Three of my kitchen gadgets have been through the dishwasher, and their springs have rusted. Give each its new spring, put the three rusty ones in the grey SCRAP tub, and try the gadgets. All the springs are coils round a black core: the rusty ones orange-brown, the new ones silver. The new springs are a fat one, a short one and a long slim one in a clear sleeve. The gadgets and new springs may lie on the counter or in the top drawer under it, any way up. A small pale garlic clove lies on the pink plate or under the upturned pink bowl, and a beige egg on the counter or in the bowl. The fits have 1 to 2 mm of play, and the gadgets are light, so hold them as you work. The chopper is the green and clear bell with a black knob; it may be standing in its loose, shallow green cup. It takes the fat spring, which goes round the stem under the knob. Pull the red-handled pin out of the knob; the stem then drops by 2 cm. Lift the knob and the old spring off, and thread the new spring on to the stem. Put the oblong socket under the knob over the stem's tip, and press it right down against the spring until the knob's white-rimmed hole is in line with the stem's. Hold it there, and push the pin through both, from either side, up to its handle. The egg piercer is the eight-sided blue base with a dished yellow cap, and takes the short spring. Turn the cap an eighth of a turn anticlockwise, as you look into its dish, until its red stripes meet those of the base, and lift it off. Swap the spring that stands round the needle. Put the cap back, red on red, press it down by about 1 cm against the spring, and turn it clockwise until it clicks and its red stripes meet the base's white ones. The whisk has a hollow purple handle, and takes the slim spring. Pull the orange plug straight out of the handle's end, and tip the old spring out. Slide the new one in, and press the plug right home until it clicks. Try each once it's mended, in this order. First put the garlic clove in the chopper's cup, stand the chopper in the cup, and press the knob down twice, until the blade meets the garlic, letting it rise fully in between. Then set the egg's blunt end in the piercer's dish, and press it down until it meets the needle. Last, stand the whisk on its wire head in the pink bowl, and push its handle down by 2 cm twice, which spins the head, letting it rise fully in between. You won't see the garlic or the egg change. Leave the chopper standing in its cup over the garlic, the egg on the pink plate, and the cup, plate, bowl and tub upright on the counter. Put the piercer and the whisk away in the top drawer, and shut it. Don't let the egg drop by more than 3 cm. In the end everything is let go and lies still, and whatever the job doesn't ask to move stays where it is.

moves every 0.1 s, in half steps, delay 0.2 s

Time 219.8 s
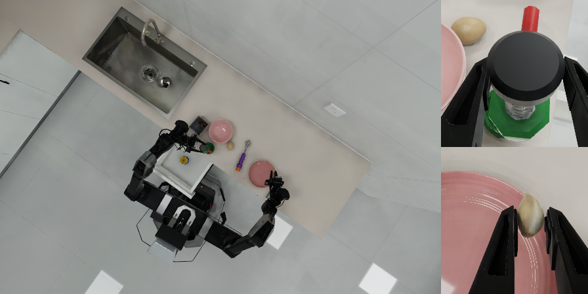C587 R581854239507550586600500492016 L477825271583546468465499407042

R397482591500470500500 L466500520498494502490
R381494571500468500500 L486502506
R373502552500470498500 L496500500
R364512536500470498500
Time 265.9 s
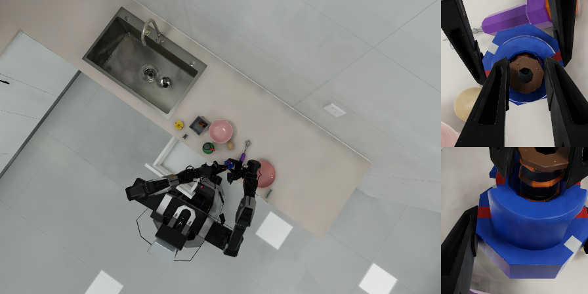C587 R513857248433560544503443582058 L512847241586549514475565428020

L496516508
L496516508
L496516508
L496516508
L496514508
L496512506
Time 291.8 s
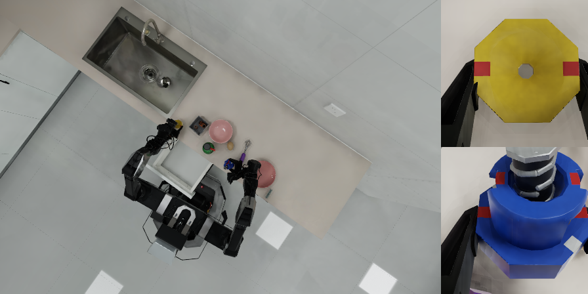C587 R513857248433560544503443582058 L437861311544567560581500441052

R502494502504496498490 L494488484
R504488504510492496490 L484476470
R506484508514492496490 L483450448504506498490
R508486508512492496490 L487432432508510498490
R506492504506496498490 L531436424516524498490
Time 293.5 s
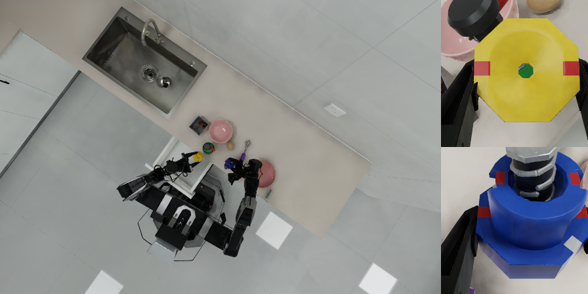C587 R514854250432559545495436577058 L473833256588531537521545413052

L531464384526536484490
L553494427516524490490
L576520463510514494490
L598550499504506498490
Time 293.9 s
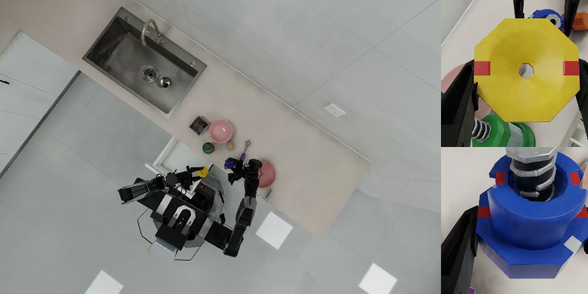C587 R514854250432559545495436577058 L480825234597515519506561421052

L608556513
L602556521
L592550521
L562538519
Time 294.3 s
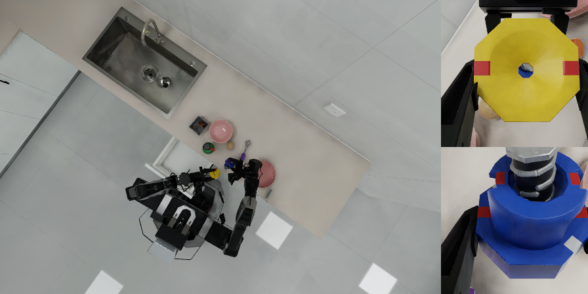C587 R514854250432559545495436577058 L499834234598513516504564423052

L538526518
L520516514
L512510512
L506504506
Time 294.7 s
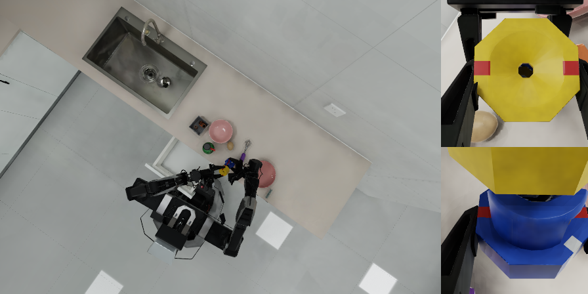C587 R514854250432559545495436577058 L510841238598514515503564423052

hold
L500496500
L500496500
hold
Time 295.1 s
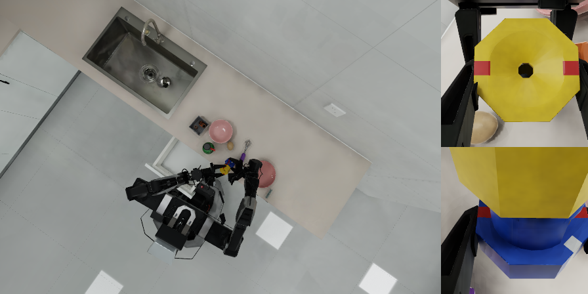C587 R514854250432559545495436577058 L511842239598514516503563423052

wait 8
L500500502
L502502504
L502504506
L504506506500496500490
L504508508
L504510506
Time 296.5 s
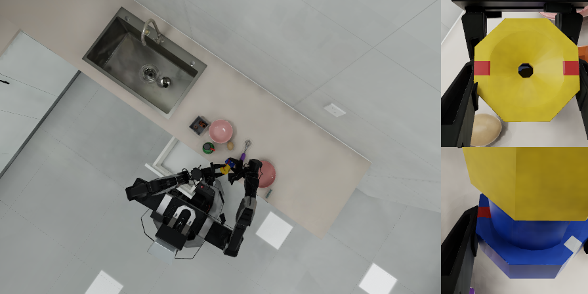C587 R514854250432559545495436577058 L511841239598513516504564423052

L504510504
L504510506
L506510506
L506510508
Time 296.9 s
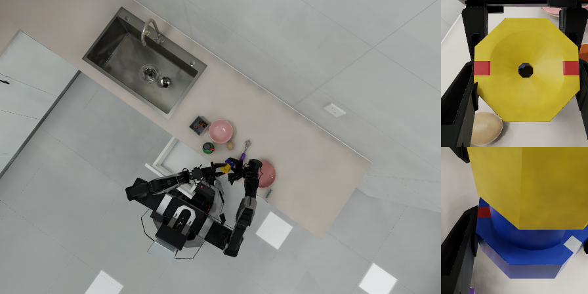C587 R514854250432559545495436577058 L512843241598513517505564423052

L506510506
L504510508
L502508506
L500506504
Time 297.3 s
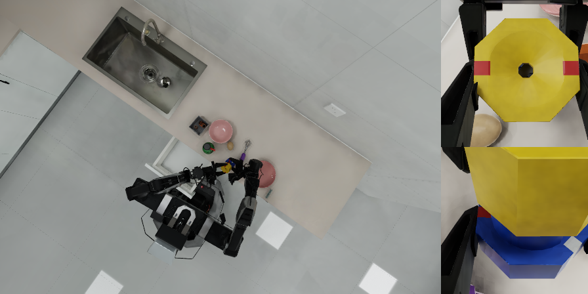C587 R515854250433559545496436577058 L513844241598513516505564423052

L500504502
L500504502
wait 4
L506510508
L512518514500498500490
L516522520
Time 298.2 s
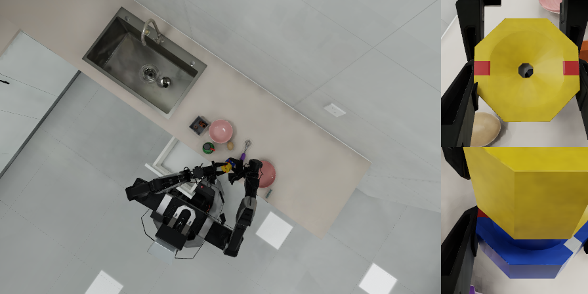C587 R515854250433559545496436577058 L513845242598513516505564423052

L516522520500496500490
R496498498 L510516514
R496498498 L504510508502502504490
R494498498 L500506506506506508490
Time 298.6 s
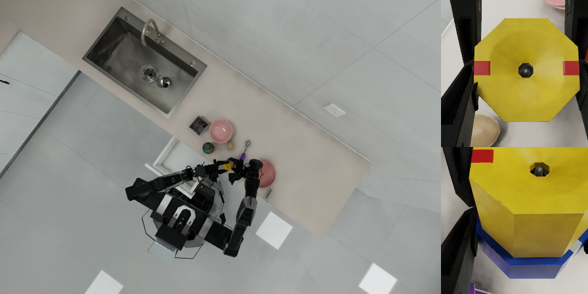C587 R515854250433559545496436577058 L516847244598512517506564423052

R492498498 L498508506512514516490
R492498498 L498506506516518520490
R492496498 L498506506516520522490
R492496498 L498506506516520522490
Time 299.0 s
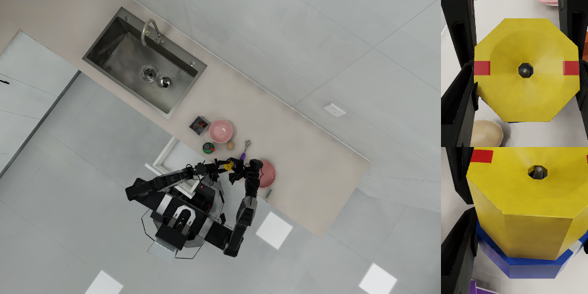C587 R516854250433559545496436577058 L516848244598518510495569428052

R494496498 L498506506518522522490
R494496498 L498506506518522524490
R494496498 L498506506516520524490
R494496498 L498504508516520522490
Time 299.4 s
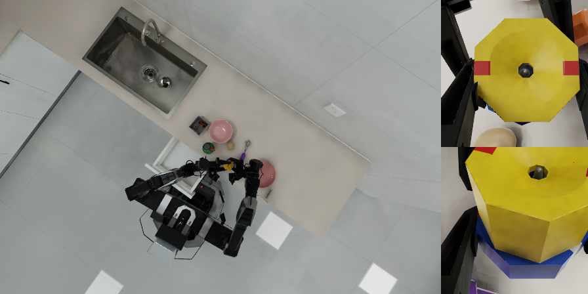C587 R516854250433559545496436577058 L516849244595532497473575440052

R494496498 L498506508518522522490
R496494500 L500504508518520522490
R496494500 L500504508518520522490
R496496500 L500504508518520522490
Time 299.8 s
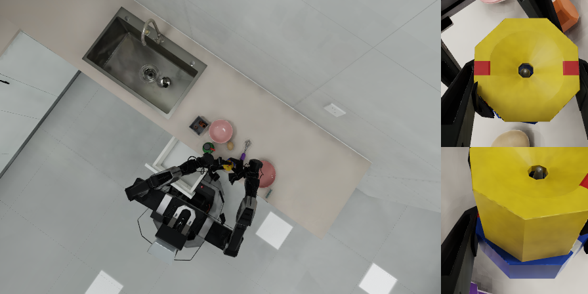C587 R515854250433559545496437577058 L516849243587547486452576457052

R496496500 L500506508512514516490
R498496500 L502506508508510510490
R496502496 L496506500504504504490
R496504494 L490500494500498500490
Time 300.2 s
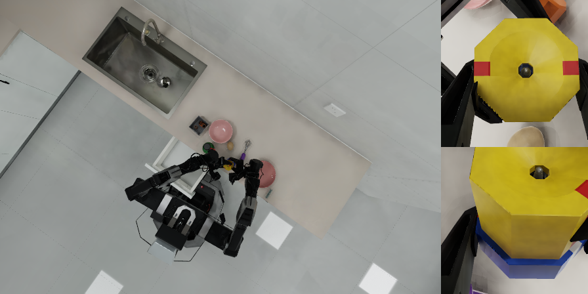C587 R515853250432558546497436577058 L516848244579559481439573471052

R494504494 L486492488498494498490
R500504498 L486490486496492496490
R504502500 L492490490
L496498496
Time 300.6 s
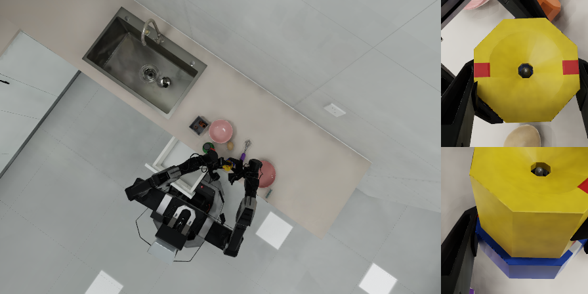C587 R514854250432558545496436577058 L514848243579558482439573469052

R506502500
R506502500
R506502500
R506500500
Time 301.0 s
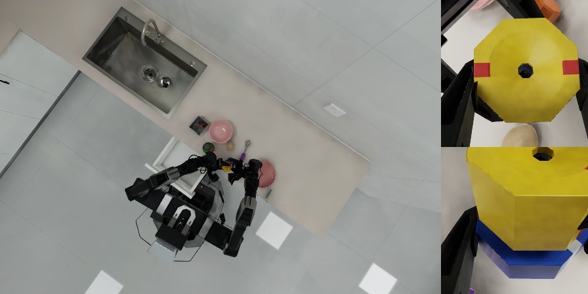C587 R514854250432558544496436577058 L513847242580557482440573468052

R506500500
R504500500
R504502500
R504500500
R506500502
R504500502
R504500500
R504500500502500498522
R504500502502500498522
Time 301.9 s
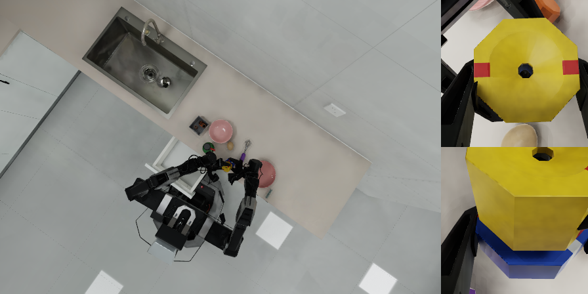C587 R514854250432558544496436577058 L513847242580557483440574468052

R506500502500502498518
R506504502 L500496498
R506504502 L500494498
R506504502 L500494498
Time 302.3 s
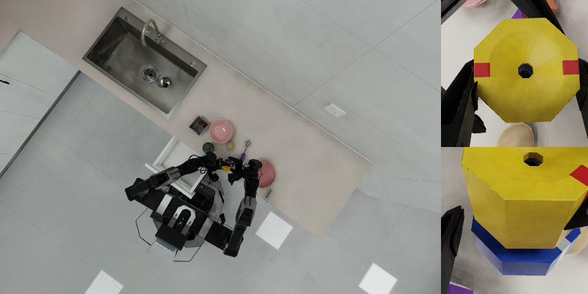C587 R514853250432558544495436577078 L513848242580558483440573467052

R506504502 L500494498
R526488488 L500494498
R544474477 L500494498
R562460475 L500496498
R566458475
R544476487 L500502500494494502490
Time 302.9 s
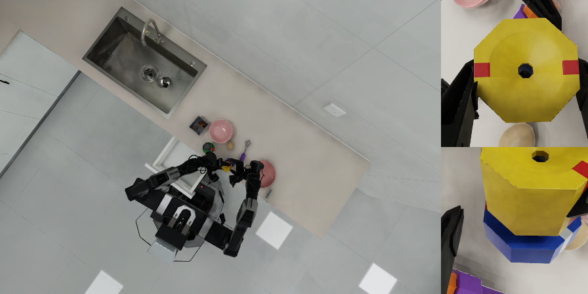C587 R517850246431559543494437577079 L513847242580558483440573468052

R524494496 L500502502488488504490
R512502500 L500506502480476508490
R508506500 L502510502470464510490
R508506502 L502512498466460510490
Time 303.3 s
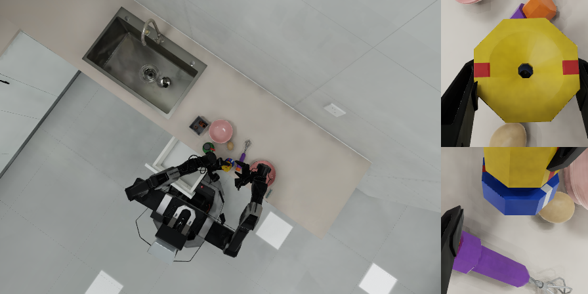C587 R523845243432558545495436576079 L513848243580558484441569458052

R510506502 L500512498466460510490
R510506502 L500510498468460510490
R510506502 L500508498468460508490
R510506502 L500508498468460506490
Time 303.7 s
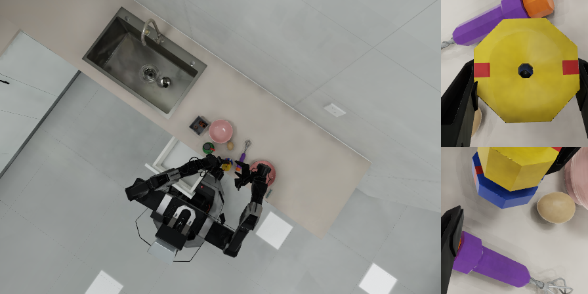C587 R523844243432558545495436577079 L513850243579562493455550426052

R508506502 L500508500468458506490
R510506502 L500508500468458504490
R510506500 L500508500468458502490
R510506500 L500510500468458502490
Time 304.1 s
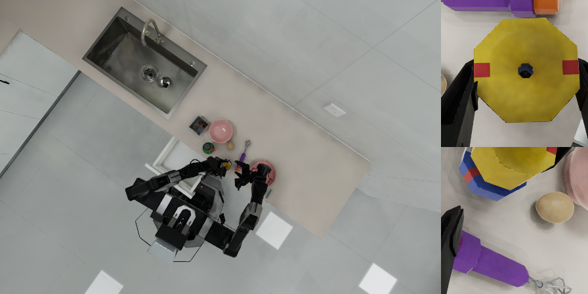C587 R523844243432558545495436576079 L513852244576564502480527406052

R508508502 L500510500470458502490
R508508502 L500522500478470502490
R510508500 L500534498486482500490
R510508500 L498538500494492502490
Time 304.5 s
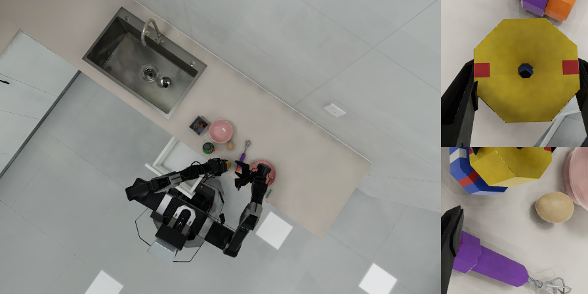C587 R523844243432558545495436576079 L513853245574566510510504401052

R508508500 L496540498
R508508500 L500526498
R510508502 L500514498
R510506502 L500510500500500500523
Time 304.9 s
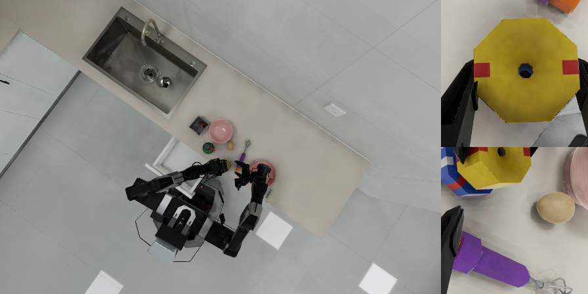C587 R523845243432558544495436577079 L513859245573567511516499401052

R510506502 L500508500500500500523
R510506502 L498508500502498502519
R510506502 L496510500
R510506502 L496510496
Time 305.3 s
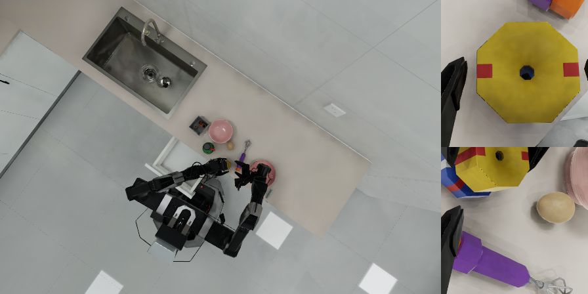C587 R523844243432558544495436577079 L513859245575565512516500401072

R508506502 L498508498
R508506502 L498508498
R508506500 L496510498
R508506500 L496510498
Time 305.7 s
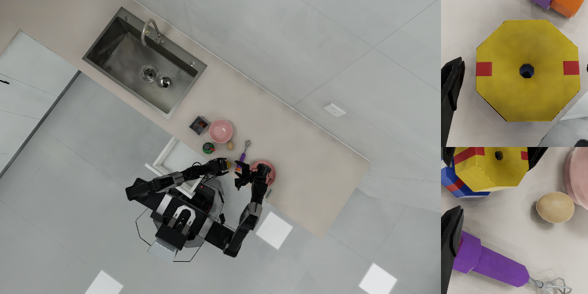C587 R523844243432558545495436576079 L513859245574566512516500401074

R508506502 L498510498
R506506502 L498510498
R506506500 L498510498
R506506500 L498510498
R508506500 L496510498
R506506500 L498506498
R508504502 L498504500
R508504502 L498504500
R508504502 L498504500
R506506500 L498504500
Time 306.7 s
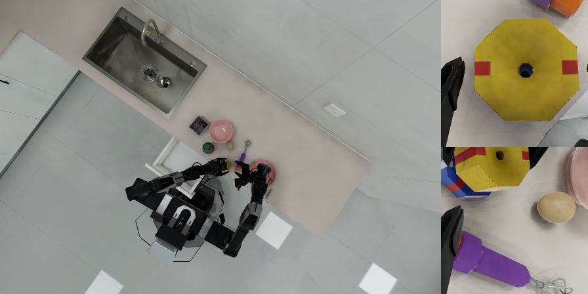C587 R523845244432558545495436576079 L513859245574566513517500401074

R506506500 L498506500
R506506500 L498504500
R506506500
R504502502494510498485 L494492500
R504498506490518498485 L490482498
R498486510484532498491 L482460498
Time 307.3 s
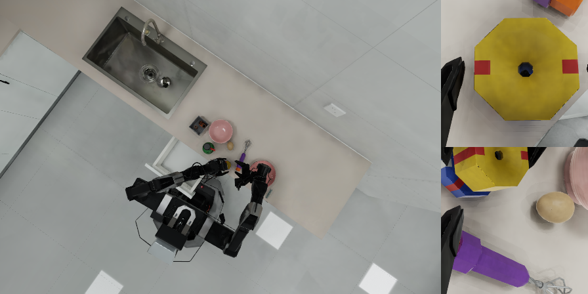C587 R523845244432559545496437577076 L513859245574566513517500401074

R492476514480544500500 L476440498
R488464514482548502500 L470438496502500486500
R492460512486550504500 L466448496504500474500
R494458514492552508500 L458472495506498460500
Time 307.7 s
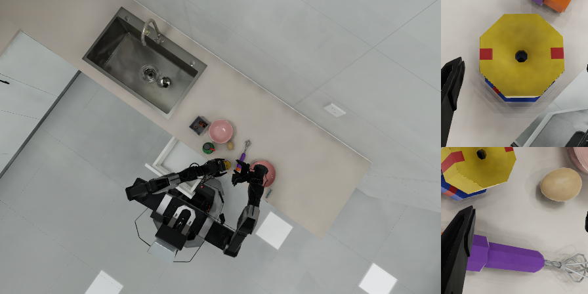C587 R523843246444564552519449584064 L510851244575565513516500401074

R494460512494552512500 L454486495509496448500
R494480524492552514500 L454500491507496454500
R496502536488550516500 L458504491506498460500
R495530548484548518500 L472504496504498474500
